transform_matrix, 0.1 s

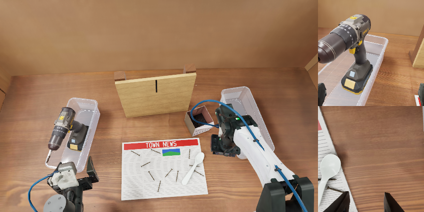R 276 -221 102, -4 -1 -100, -17 -99 1, 34. L 224 303 209, 96 17 -24, 18 -98 2, 95. Camera 45 21 933, 47 -1 -88, -3 -100 -1
right matrix: 0.984 -0.172 -0.038 0.276 -0.172 -0.985 -0.007 -0.221 -0.036 0.014 -0.999 0.102; gripper: 0.034
left matrix: 0.237 0.177 0.955 0.224 0.064 -0.984 0.167 0.303 0.969 0.022 -0.245 0.209; gripper: 0.095

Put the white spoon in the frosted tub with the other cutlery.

right matrix: 0.892 -0.452 -0.013 0.241 -0.452 -0.892 0.000 -0.154 -0.012 0.005 -1.000 0.082; gripper: 0.042
left matrix: 0.238 0.176 0.955 0.224 0.063 -0.984 0.166 0.303 0.969 0.020 -0.246 0.208
